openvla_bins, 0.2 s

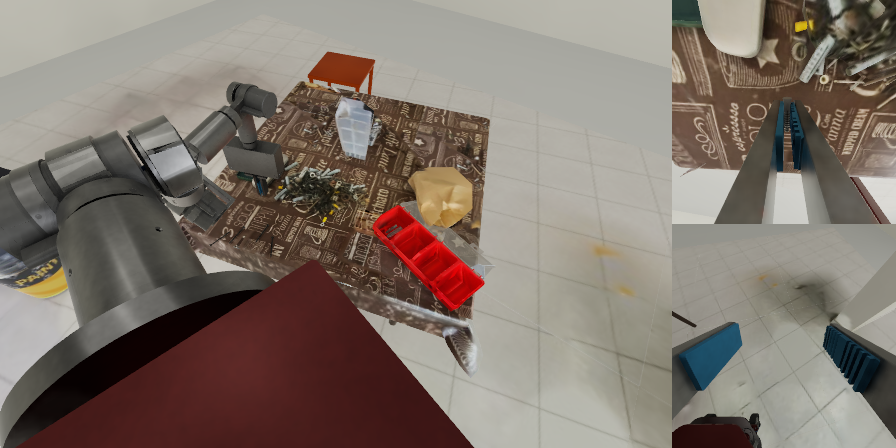R 660 443 487, 59 8 80, 59 64 -49, 74. L -214 -100 933, 0 61 79, 96 22 -17, 5. Base. Head 52 53. Camera 747, 0 -61 -79

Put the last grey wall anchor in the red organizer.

128 128 128 128 128 128 255 159 120 105 129 139 143 0 128 128 128 128 128
